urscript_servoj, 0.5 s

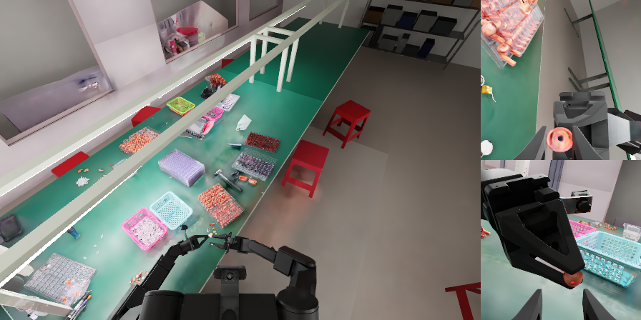R joints -35 19 74 -77 -21 19 -30, 364 109 85, 12 98 14, 96 -14 22, 28. L joints 0 -37 -22 100 98 -10 -34, 374 148 94, 51 -84 -19, -26 -36 90, 17. Camera -76 -22 1215, 66 -1 -75, 1 -100 1
servoj([-0.6138, 0.3392, 1.2909, -1.3393, -0.3624, 0.3343, -0.5274]) # right
rq_move(184) # right
servoj([0.0025, -0.6543, -0.3900, 1.7377, 1.7186, -0.1790, -0.5934]) # left
rq_move(211) # left

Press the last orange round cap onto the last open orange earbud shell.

servoj([-0.6175, 0.3396, 1.2859, -1.3288, -0.3752, 0.3350, -0.5281]) # right
rq_move(183) # right
servoj([-0.0064, -0.6544, -0.3883, 1.7424, 1.7204, -0.1704, -0.5879]) # left
rq_move(221) # left
